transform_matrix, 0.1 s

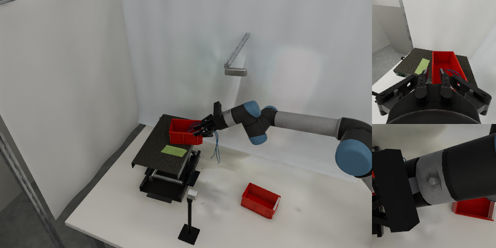R 981 10 355, 82 21 -53, 29 -95 7, 32. Camera 628 969 1218, 31 -72 -63, -92 -39 -1
matrix: 0.489 0.290 0.823 0.981 0.209 -0.955 0.212 0.010 0.847 0.068 -0.527 0.355; gripper: 0.032

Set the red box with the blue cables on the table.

matrix: 0.491 0.291 0.821 0.992 0.208 -0.955 0.214 0.014 0.846 0.066 -0.529 0.343
